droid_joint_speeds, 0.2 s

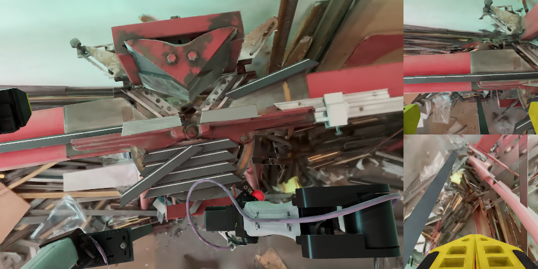R joints 84 110 38 -29 7 -44, 40 -113 -68, 10 -20 -98, 79 62 -5, 0. L joints 12 76 98 -83 6 12, 272 353 326, 49 0 -87, -1 -100 -1, 94. Camera 58 24 824, 23 -3 -97, -14 -99 0

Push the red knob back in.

[-0.31, -0.19, -0.38, 0.27, 0.06, -0.56, 1.00, 0.00, 0.00, 0.00, 0.00, 0.00, 0.00, 0.00]
